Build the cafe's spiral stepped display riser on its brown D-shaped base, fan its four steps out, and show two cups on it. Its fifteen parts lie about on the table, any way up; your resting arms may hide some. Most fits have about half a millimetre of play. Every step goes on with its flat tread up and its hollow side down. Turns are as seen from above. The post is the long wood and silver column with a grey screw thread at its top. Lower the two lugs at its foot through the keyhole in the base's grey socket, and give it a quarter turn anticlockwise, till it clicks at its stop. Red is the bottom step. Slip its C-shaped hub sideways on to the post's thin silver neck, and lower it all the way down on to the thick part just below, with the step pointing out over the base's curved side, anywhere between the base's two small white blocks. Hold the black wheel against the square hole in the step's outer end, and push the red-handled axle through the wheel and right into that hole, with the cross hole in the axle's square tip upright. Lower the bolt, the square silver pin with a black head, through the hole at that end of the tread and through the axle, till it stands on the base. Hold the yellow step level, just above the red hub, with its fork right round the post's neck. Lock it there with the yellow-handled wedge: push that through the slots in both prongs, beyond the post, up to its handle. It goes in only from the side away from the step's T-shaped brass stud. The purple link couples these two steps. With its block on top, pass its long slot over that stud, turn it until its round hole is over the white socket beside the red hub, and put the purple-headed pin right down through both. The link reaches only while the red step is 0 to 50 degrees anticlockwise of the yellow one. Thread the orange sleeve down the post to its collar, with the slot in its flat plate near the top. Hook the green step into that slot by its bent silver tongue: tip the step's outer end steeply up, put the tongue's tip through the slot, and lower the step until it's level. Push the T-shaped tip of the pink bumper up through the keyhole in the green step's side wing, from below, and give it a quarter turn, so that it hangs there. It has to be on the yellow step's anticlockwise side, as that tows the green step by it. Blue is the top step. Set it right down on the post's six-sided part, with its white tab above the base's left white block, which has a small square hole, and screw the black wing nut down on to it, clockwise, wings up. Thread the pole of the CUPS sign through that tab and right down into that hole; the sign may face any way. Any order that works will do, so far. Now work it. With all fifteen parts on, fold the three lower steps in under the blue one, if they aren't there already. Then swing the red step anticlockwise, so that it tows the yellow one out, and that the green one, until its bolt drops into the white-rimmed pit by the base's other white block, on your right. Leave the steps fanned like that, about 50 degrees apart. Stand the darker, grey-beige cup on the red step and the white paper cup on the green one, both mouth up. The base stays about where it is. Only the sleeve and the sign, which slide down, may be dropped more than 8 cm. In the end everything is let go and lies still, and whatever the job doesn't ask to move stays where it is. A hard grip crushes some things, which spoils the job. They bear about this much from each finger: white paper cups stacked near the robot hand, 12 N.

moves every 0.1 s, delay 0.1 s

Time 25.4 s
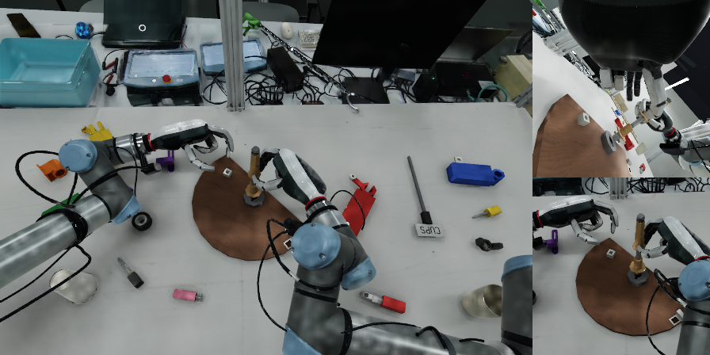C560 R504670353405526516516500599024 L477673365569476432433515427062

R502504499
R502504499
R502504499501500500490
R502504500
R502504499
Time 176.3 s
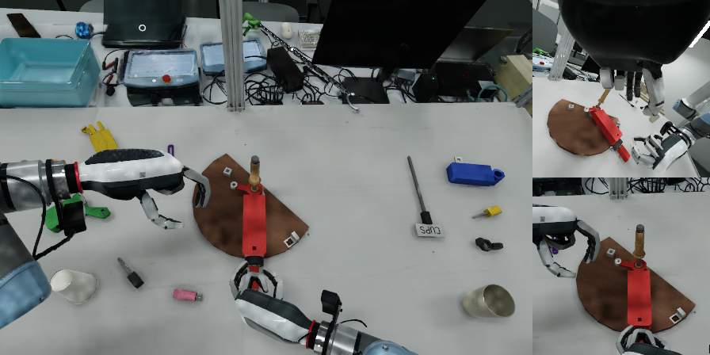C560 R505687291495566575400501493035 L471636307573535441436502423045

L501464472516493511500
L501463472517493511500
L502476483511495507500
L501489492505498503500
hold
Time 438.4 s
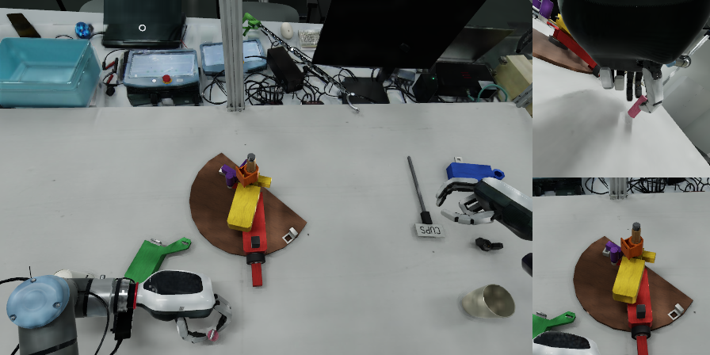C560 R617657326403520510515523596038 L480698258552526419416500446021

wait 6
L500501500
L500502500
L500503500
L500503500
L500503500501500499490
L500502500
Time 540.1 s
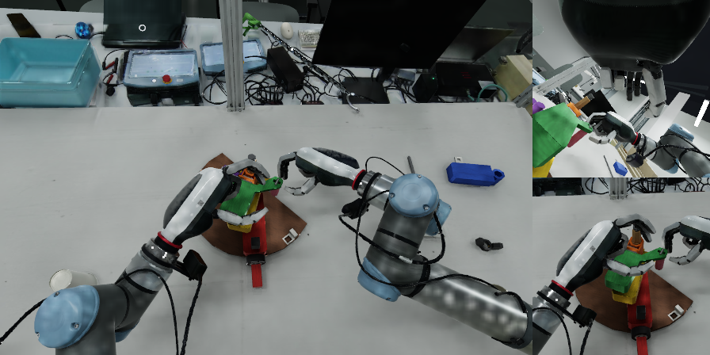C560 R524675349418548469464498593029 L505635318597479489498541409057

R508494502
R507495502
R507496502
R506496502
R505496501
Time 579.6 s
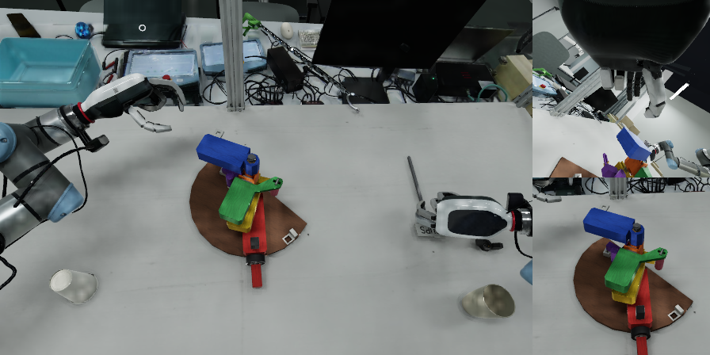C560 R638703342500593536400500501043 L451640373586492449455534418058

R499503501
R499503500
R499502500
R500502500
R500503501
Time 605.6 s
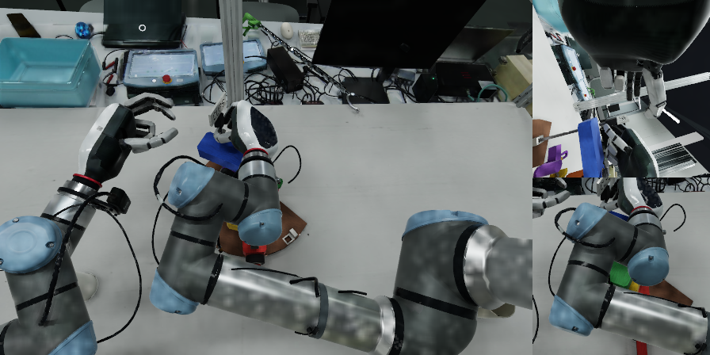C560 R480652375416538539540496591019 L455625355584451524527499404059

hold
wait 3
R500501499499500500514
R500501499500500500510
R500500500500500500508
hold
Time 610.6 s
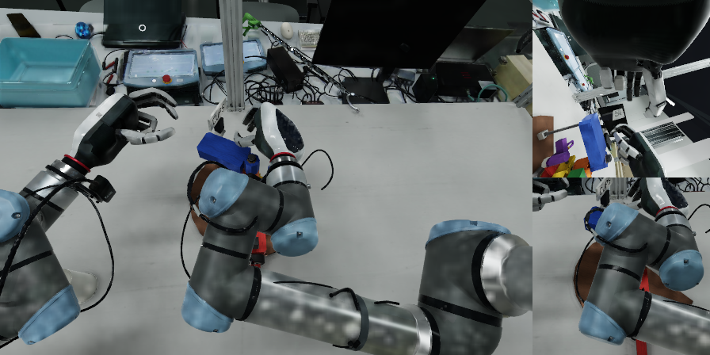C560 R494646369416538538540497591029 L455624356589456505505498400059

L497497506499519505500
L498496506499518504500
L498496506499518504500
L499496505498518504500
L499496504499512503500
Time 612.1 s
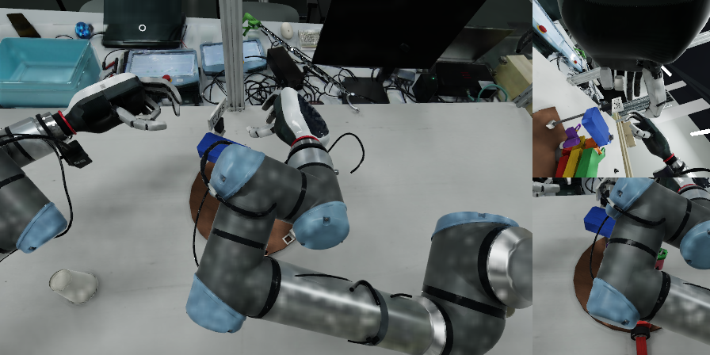C560 R506631365420545539545501589067 L455623358589463474469493405059

R536449490494505497511
R536449490494504497505
R522466495496503498505
R509484498
R499498501
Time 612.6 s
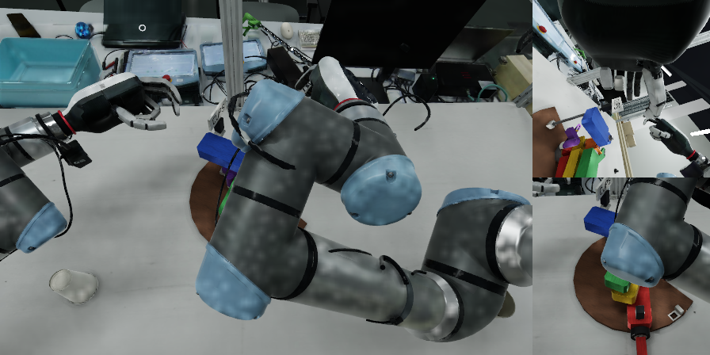C560 R521612361425552540551507586078 L454623358589463474469493405059

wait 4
R506507501499501499500
R524528503495504498500
R553558506491509496500
R586585506486515494500
R618603501483521492500
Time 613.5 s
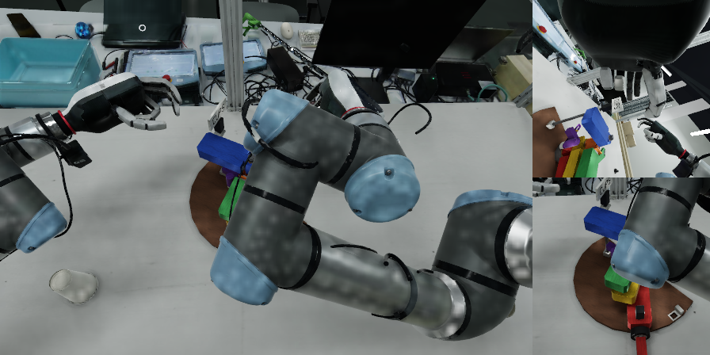C560 R531624362429557541556511582078 L454623358589463474469493405059

R586570498488516494500
R605574490488520494500
R631579479487525493500
R620570481488523494500
R629561470489526493500
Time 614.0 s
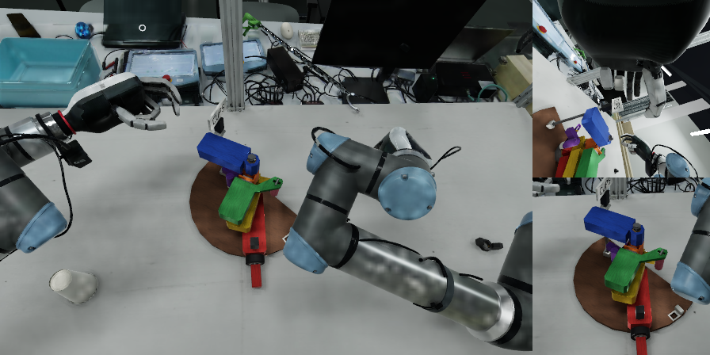C560 R583662358451573547581519555078 L454623358589463474469493405059

R647556455489531492500
R634550459491527492500
R629535450493527492500
R633527439495529491500
R620523444495526492500
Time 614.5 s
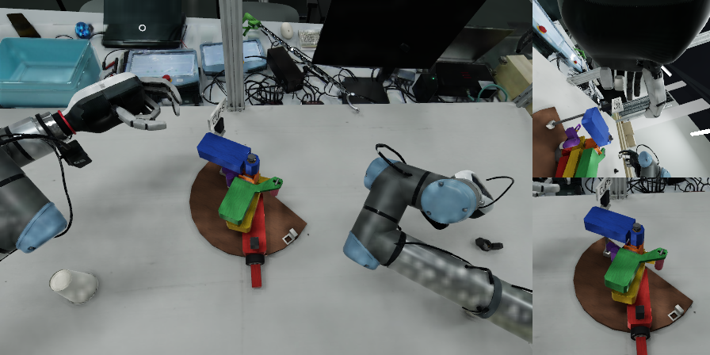C560 R638682340479584551598514516078 L454623358589463474469493405059

R603512444497524492500
R592505444498522492500
R607503432498526490500
R566499455499516494500
R530499479500507497500
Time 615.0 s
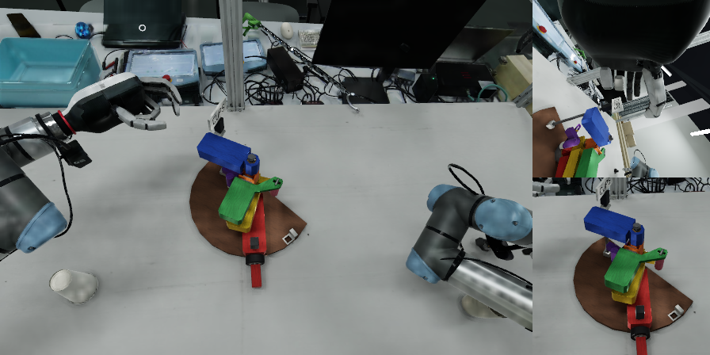C560 R686688313510587549597501477078 L454623358589463474469493405059

R509500495
R501500500
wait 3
R495502501
R490505502
R485507502
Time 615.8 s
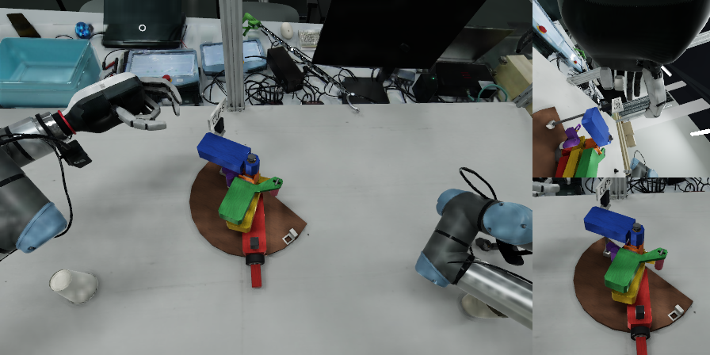C560 R690688310514586549596500473078 L454623358589463474469493405059

R485508502
R485507502
R487507502
R487507502
R487508503
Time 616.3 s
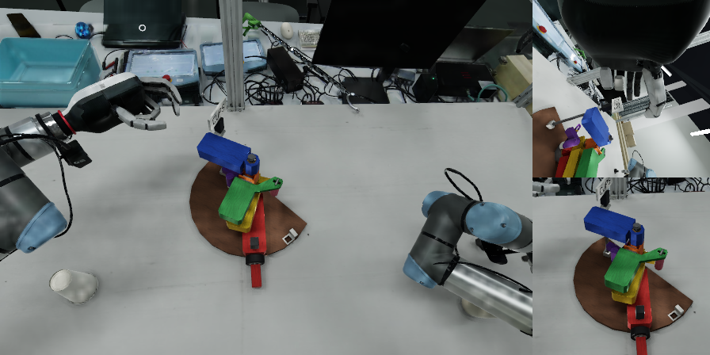C560 R683691312514586549596500473078 L454623358589463474469493405059

R486509504
R487509503
R488508503
R490507502
R494507503
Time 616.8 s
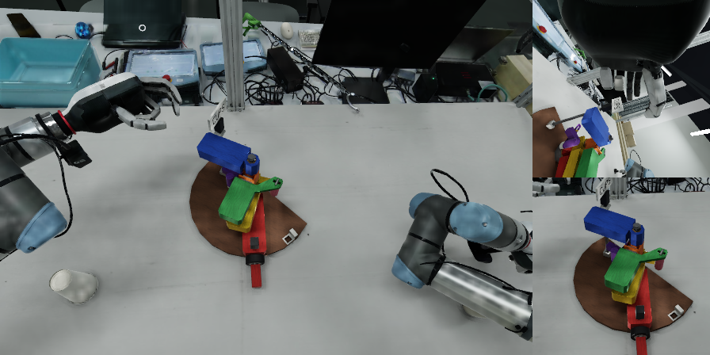C560 R678694313514586549596500473078 L454623358589463474469493405059

R498508503
R500509505
R499509504
R499508504
R499507503
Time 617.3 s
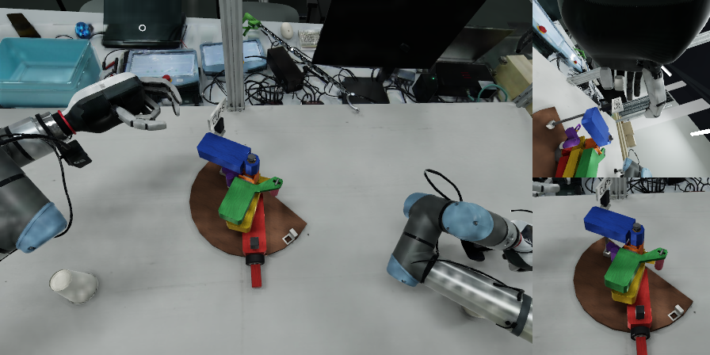C560 R677698315514586549596500473078 L454623358589463474469493405059

R500506503
R500505502
R500505502
R500505502
R500505502
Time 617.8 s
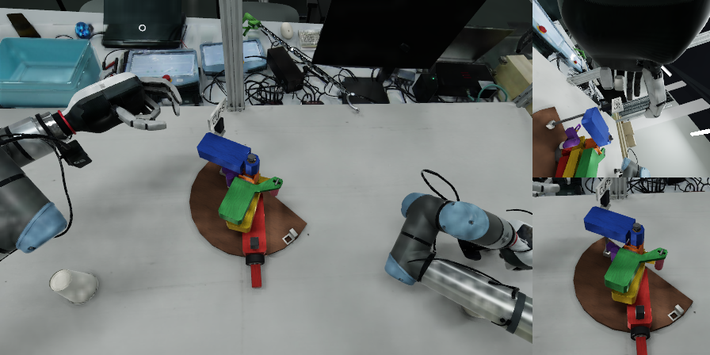C560 R677700316514586549596500473078 L454623358589463474469493405059

R501504502
R501503501
R500503501
R500503501
R500503502
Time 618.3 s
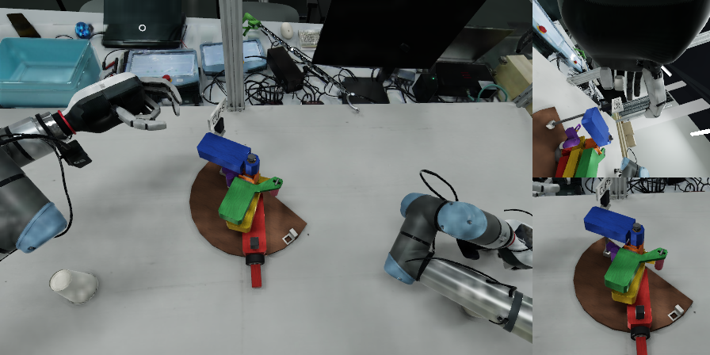C560 R677701317514586549596500473079 L454623358589463474469493405059

R500503501
R500503501
R501503501
R501503502
R500503502
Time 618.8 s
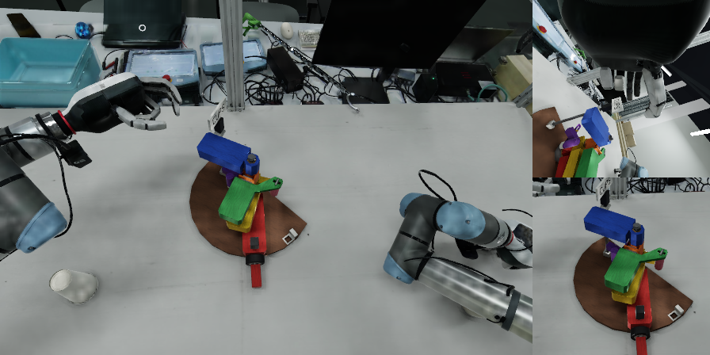C560 R677702318514586549596500473079 L454623358589463474469493405059

R500503502
R500503501
R501502501
R500501500500500500460
R500500500500499500460
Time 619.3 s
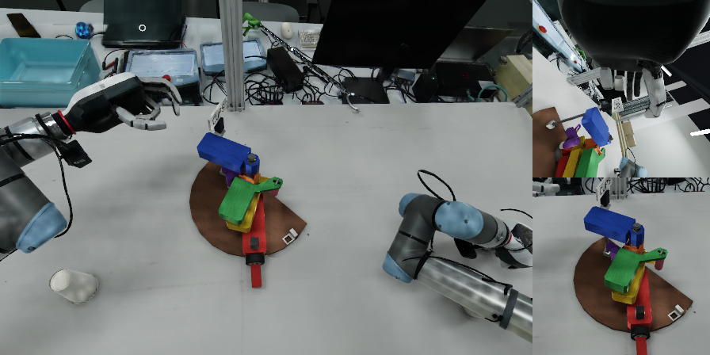C560 R677703318514586549596500473072 L454623358589463474469493405059

R500500500500499500460
R500500500500500500460
R501501500499500500460
R500500500500500500460
hold
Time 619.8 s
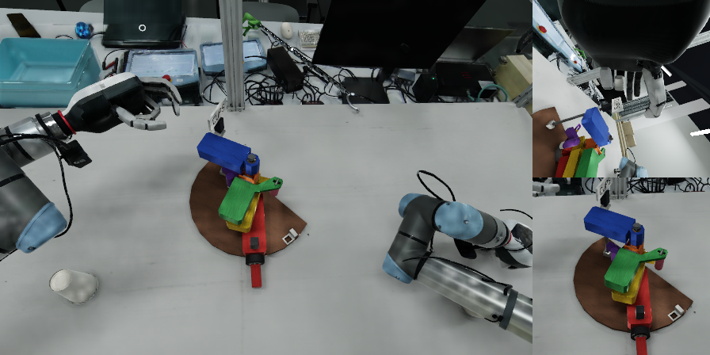C560 R677704318514587548597499474065 L454623358589463474469493405059

hold
hold
hold
R500485500
R500470500
R498461501500494503490
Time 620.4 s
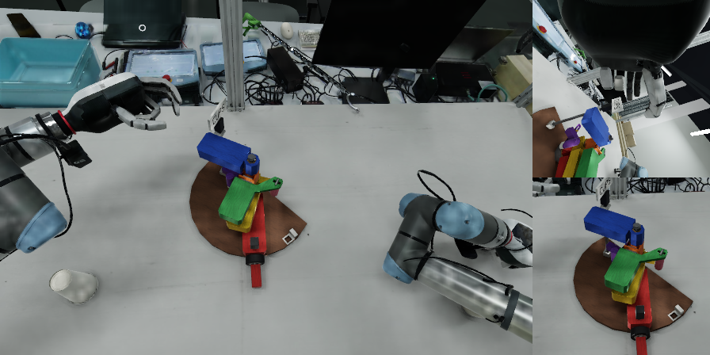C560 R677701318513586549597500474065 L454623358589463474469493405059

R496465502500489506490
R493475502500483509490
R492482502500482509490
R491487502500480510490
R491487502500480510490
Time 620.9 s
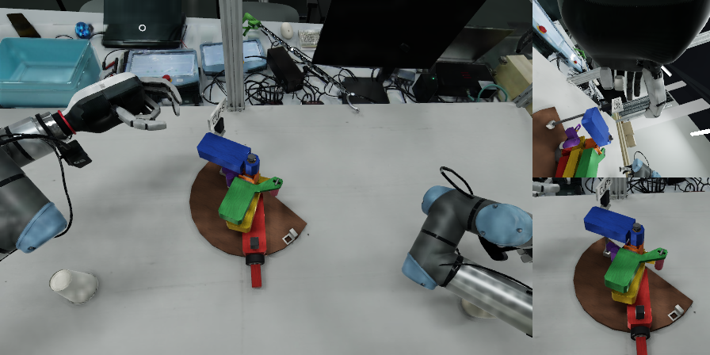C560 R674689319494587549599510495065 L454623358589463474469493405059

R491488502500480510490
R492487502500480509490
R491487502500480510490
R492486503500481510490
R492487503500481510490
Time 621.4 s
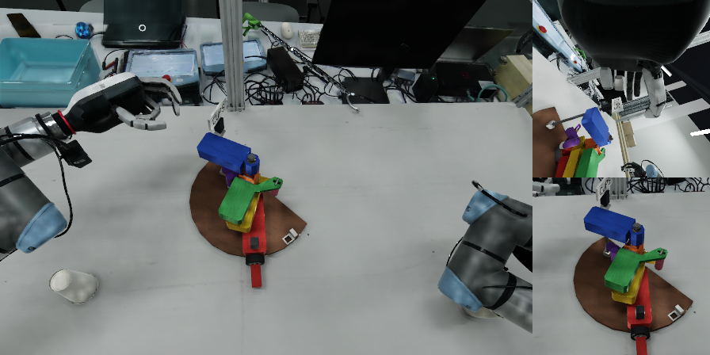C560 R670683320466584542593525526065 L454623358589463474469493405059

R492487502500481509490
R491487501500480510490
R491487502500480510490
R491487502500480510490
R491487502500481510490
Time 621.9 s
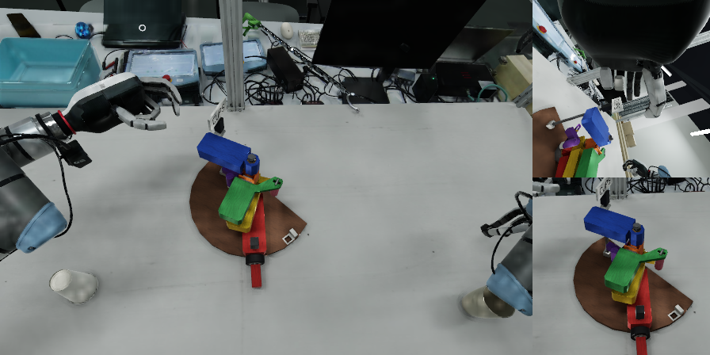C560 R666678321442577528576539552065 L454623358589463474469493405059

R491487502500481510490
R491487502500481510490
R491487502500480510490
R492487502500480510490
R492487502500480510490
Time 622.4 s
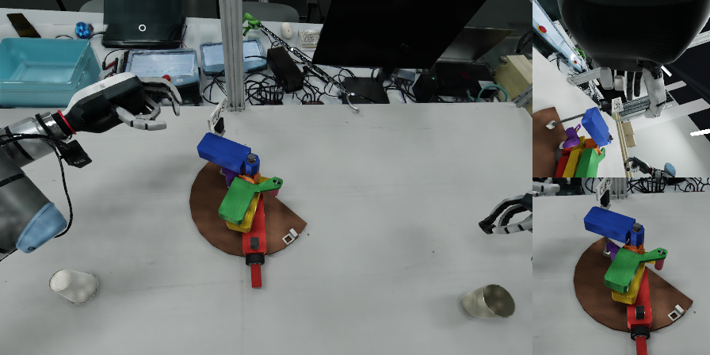C560 R661672322425566507550549572065 L454623358589463474469493405059

R492487502500481509490
R490487503500481510490
R490487503500480510490
R490487503500480510490
R491486503500480510490
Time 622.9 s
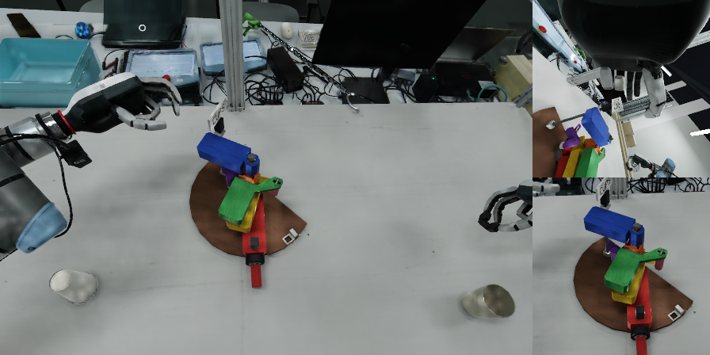C560 R657667323418554482517554582065 L454623358589463474469493405059

R491486503500481510490
R491486503500481510490
R490487503501480510490
R490487503500480510490
R490487503500480510490
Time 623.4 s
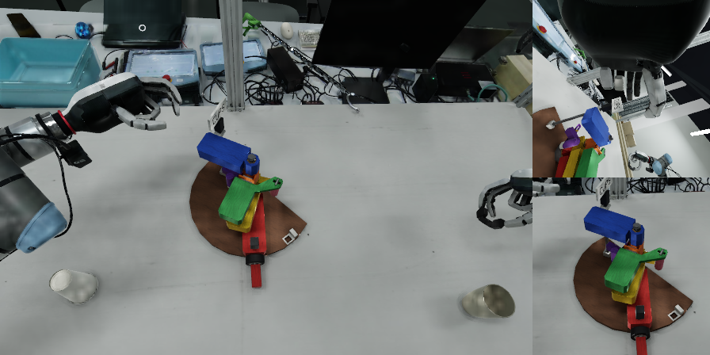C560 R653661324420541457483554583065 L454623358589463474469493405059

R491486503500481509490
R494491502500488506490
R498495501500495503490
hold
hold
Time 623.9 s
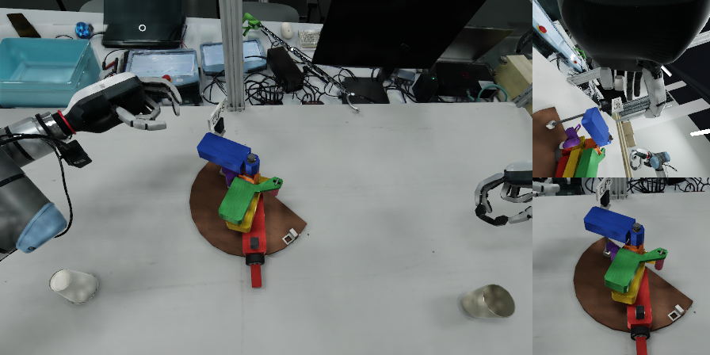C560 R650657324426533441461551577065 L454623358589463474469493405059

hold
hold
R495500506502498499490
R477499522507491499490
R448499544514480498490
R414497563521470499490
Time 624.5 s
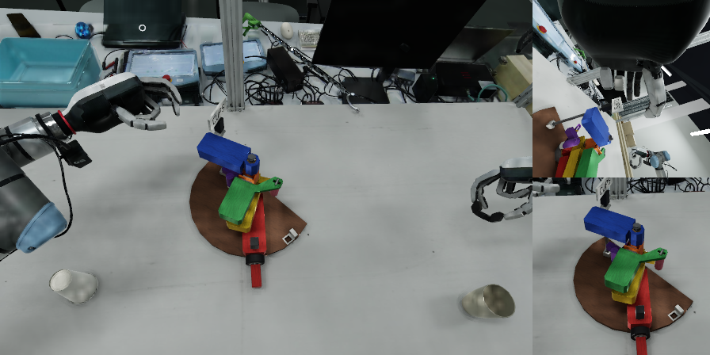C560 R646657329431537438457548577065 L454623358589463474469493405059

R381494572527464501490
R349489572531460504490
R393492544521473504490
R378487535522472506490
R356481526524470510490
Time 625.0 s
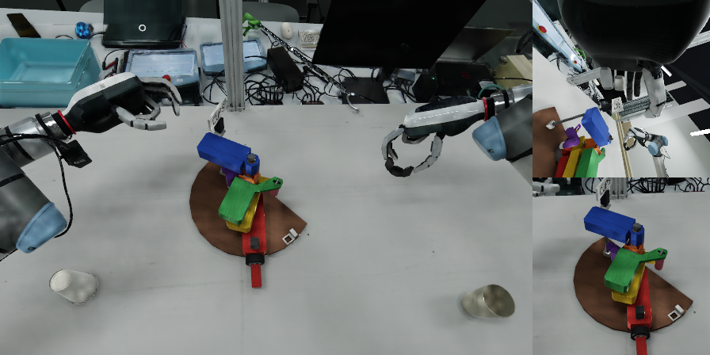C560 R596654356463561430421519559065 L454623358589463474469493405059

R369482523522473509490
R369477508520475511490
R366473495520476512490
R379474495517479511490
R398474487514483511490
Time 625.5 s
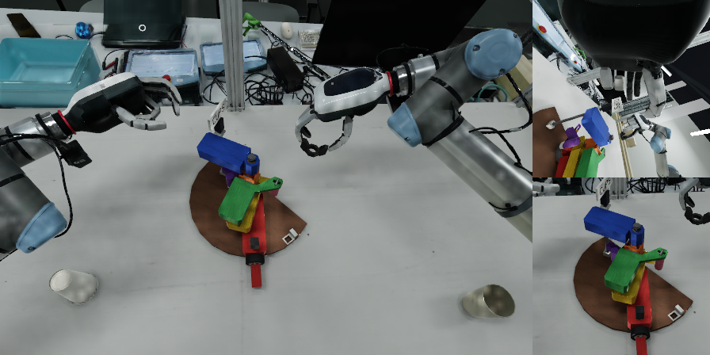C560 R534644362478579443403490523065 L454623358589463474469493405059

R416477485511486510490
R414475484512486510490
R460488491505494505490
R489497496
R498500498
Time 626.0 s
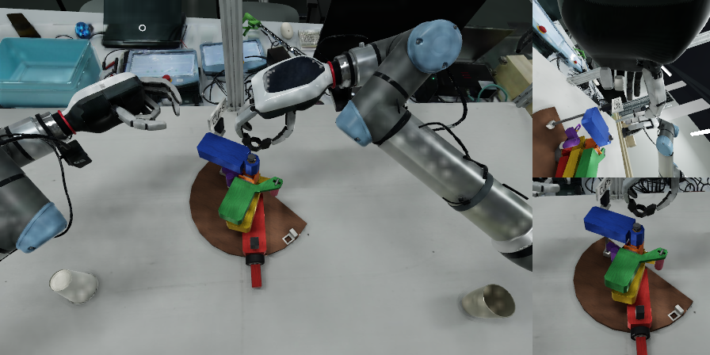C560 R505636357477584451403476504065 L454623358589463474469493405059

hold
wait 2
R499503499
R499505499
R500507500
R500507500
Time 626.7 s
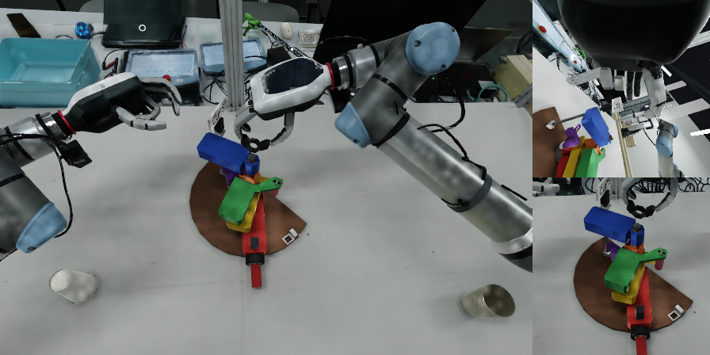C560 R504637357477584451403476504065 L454623358589463474469493405059

R500507501
R500506500
R500505500
R500504500
R500503500
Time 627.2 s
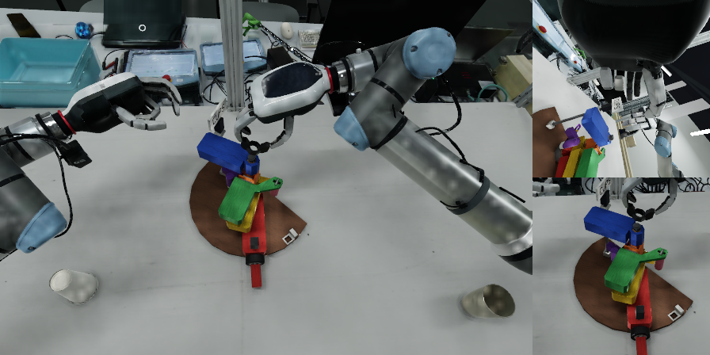C560 R504639356477584451403476504065 L454623358589463474469493405059

R500504501
R500504500
R500504501
R500503500
R500503500
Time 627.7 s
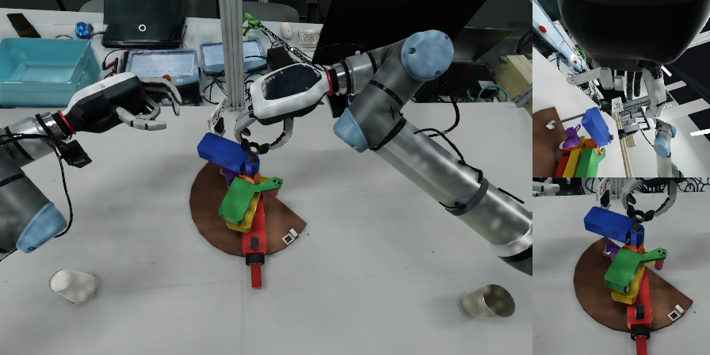C560 R504640357477584451403476504065 L454623358589463474469493405059

R500503500
R500504500
R500504501
R500504500
R500503501
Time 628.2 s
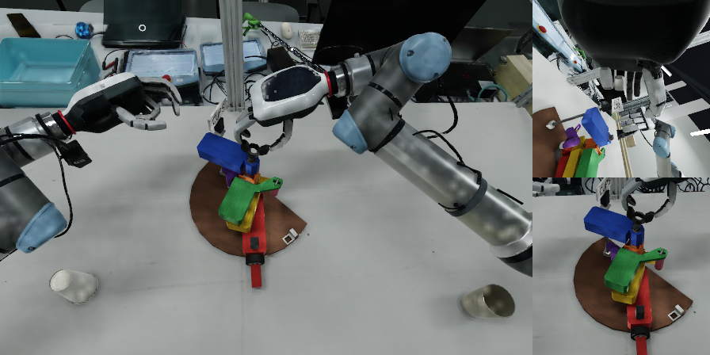C560 R504641357477584451403476504065 L454623358589463474469493405059

R500503500
R500502500
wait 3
R500502500
R500502500
R501503500
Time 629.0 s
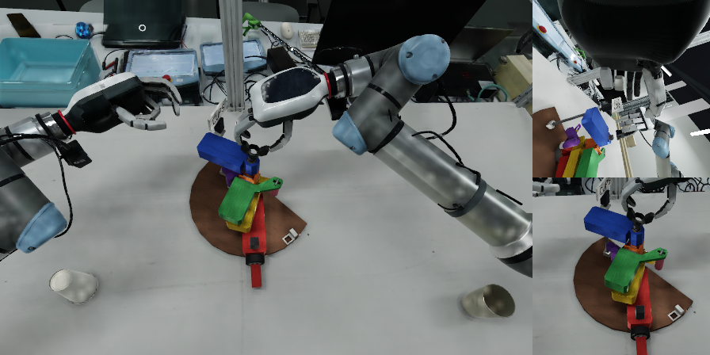C560 R504642356477584451403476504065 L454623358589463474469493405059

R501503500
R501504499500499500490
R500503499
R501503499
R501503499
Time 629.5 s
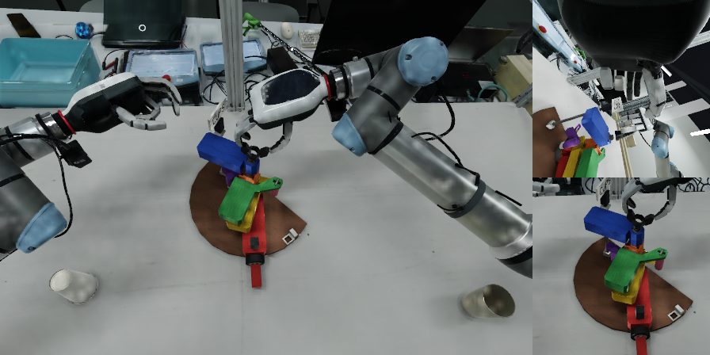C560 R504643356477584451403476503065 L454623358589463474469493405059

R501504499499500500490
R500504499
R500503500
R500503500
R500503501
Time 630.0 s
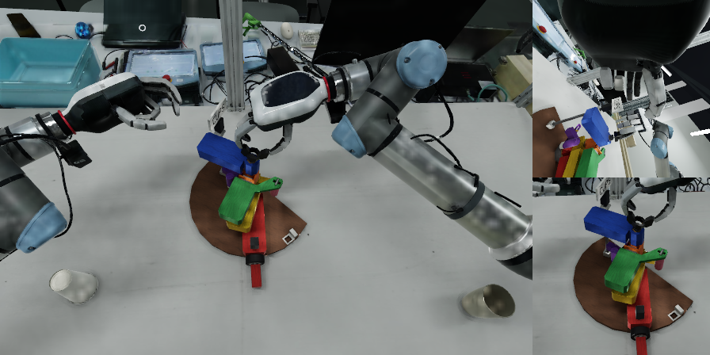C560 R504645356477583450403476503065 L454623358589463474469493405059

R500503500
R500503501
R500502500
R499502500500499499490
R498501500
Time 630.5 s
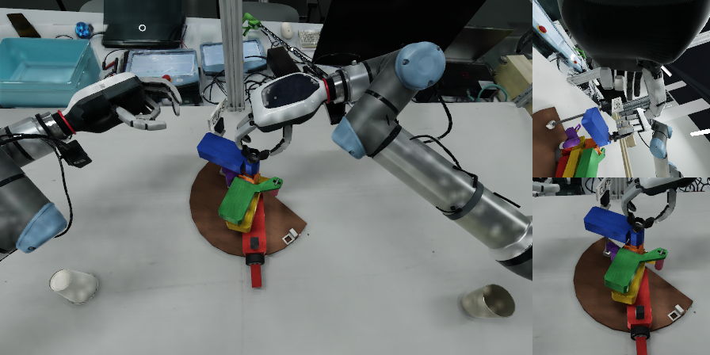C560 R504646356477583450403476503065 L454623358589463474469493405059

R497500500500499498490
R497499500
R497499500500500497490
R497499500500500497490
R496499500500500496490
